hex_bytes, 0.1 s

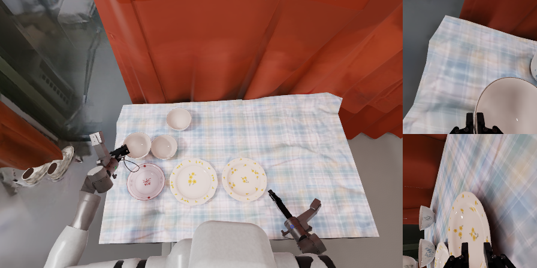R 317 1066 230, -36 38 85, 35 90 -26, 20. L -356 1005 433, 7 62 78, 94 -30 15, 5. Camera 1141, 0 90 45, 100 0 0

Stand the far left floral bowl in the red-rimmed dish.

800800800800800800B6D77E81B7807DE7F1822FFF
